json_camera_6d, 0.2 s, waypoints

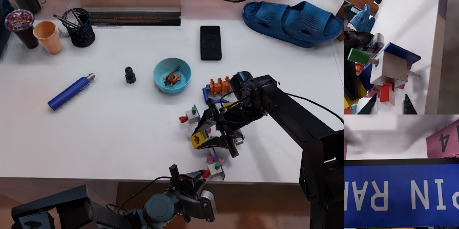R 70 70 825, -73 51 44, 32 84 -44, 34. L 74 163 800, 70 -44 56, 22 88 41, 23. Camera 843, -3 -46 -89
{"right": {"position": [0.070, 0.070, 0.825], "rotation": [0.598, 0.182, 0.781, 0.321, 0.839, -0.440], "gripper": 0.034}, "left": {"position": [0.074, 0.163, 0.800], "rotation": [0.677, 0.164, -0.717, 0.224, 0.883, 0.413], "gripper": 0.023}}

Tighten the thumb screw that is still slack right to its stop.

{"right": {"position": [0.070, 0.070, 0.825], "rotation": [0.596, 0.182, 0.782, 0.321, 0.839, -0.440], "gripper": 0.023}, "left": {"position": [0.068, 0.166, 0.797], "rotation": [0.677, 0.156, -0.719, 0.234, 0.881, 0.411], "gripper": 0.024}}
